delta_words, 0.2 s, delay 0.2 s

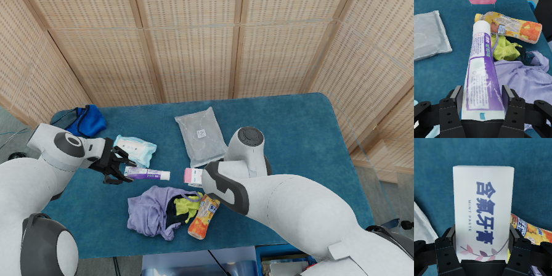R 59 930 356, -14 99 1, -3 1 -100, 55. L -289 893 374, 64 77 -3, -5 0 -100, 47. Camera 1086, -1 87 50, 100 2 0

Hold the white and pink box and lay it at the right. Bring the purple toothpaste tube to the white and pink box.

R up 8 near 15 tipnear 1 cw 2 tipleft 1 close 40 L right 24 up 9 near 8 cw 1 tipleft 1 close 40
